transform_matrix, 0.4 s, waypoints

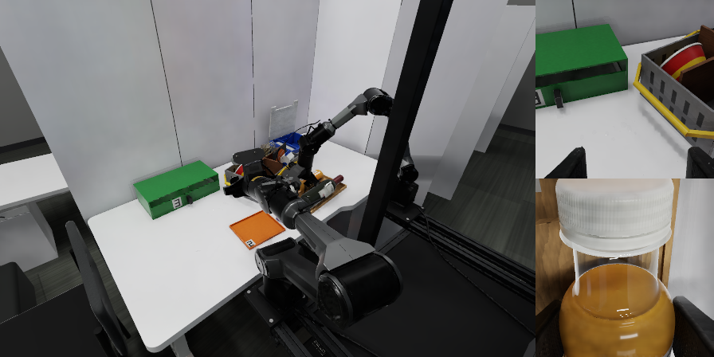R 295 -97 38, 21 -17 -96, 98 6 20, 52. L 217 239 245, 87 -27 -41, -29 -96 1, 49. Camera -306 599 662, 64 -55 -54, -65 -76 0
right matrix: -0.026 0.977 0.210 0.295 0.984 0.062 -0.168 -0.097 -0.177 0.202 -0.963 0.038; gripper: 0.052
left matrix: 0.394 -0.294 0.871 0.217 -0.113 -0.956 -0.272 0.239 0.912 0.008 -0.410 0.245; gripper: 0.049

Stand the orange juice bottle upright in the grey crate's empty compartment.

right matrix: 0.010 0.939 0.345 0.264 0.979 -0.079 0.187 -0.074 0.202 0.336 -0.920 0.166; gripper: 0.011
left matrix: 0.395 -0.293 0.871 0.217 -0.113 -0.956 -0.271 0.239 0.912 0.009 -0.411 0.245; gripper: 0.050
